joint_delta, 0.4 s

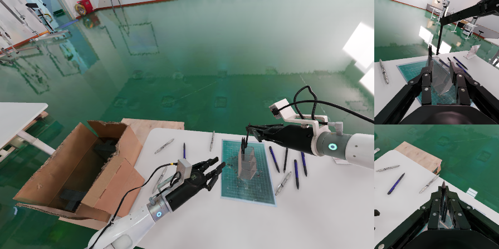R joints 86 -49 -60 75 -91 -42 66, 613 -74 236, 57 58 -58, 67 -74 -8, 7. L joints -19 69 14 -77 42 34 19, 471 27 182, 77 -63 -12, -57 -76 30, 31. Camera 215 21 707, 61 26 -75, 25 -96 -12

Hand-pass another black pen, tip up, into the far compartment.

R485509512495511520453493 L505495509505464504534501
